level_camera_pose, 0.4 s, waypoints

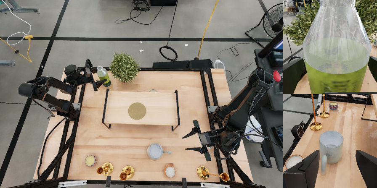R 210 730 75, -89 43 -17, -20 -3 98, 45. L -249 804 504, 90 17 40, 40 -1 -91, 80. Camera 928, 0 91 42, 100 0 0
R553683269411543483480497598045 L438701376590517540540499409080

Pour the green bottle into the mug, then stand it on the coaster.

R553682269411543483480497598046 L439701377590516540541498409040
